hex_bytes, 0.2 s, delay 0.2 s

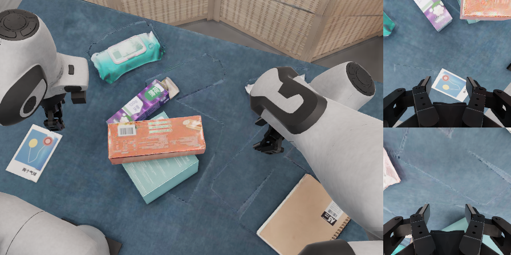R 169 885 341, -37 93 4, -15 -1 -99, 56. L -305 810 366, -11 99 0, 12 1 -99, 55. Camera 1006, 0 93 38, 100 0 0

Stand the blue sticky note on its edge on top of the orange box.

9747CC7F18408BF8E45807977A27B38038467EF580
